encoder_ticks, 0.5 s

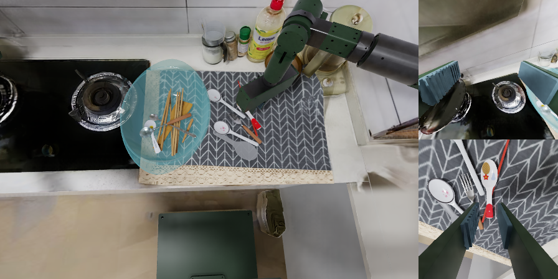R joints 10 79 -11 -72 102 85 30, 508 -157 88, 0 -1 -100, 49 -87 0, 26. L joints -5 58 -50 -134 -51 125 -47, 458 377 419, 93 2 -36, -10 -95 -31, 86. Camera 226 19 682, 29 -4 -96, -3 -100 3
2161,2944,1928,1223,3205,3017,2394,26,1986,2707,1480,520,1467,3467,1513,86

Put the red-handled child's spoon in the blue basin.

2097,2940,1893,1205,3158,2952,2404,0,1986,2707,1480,520,1467,3467,1513,86
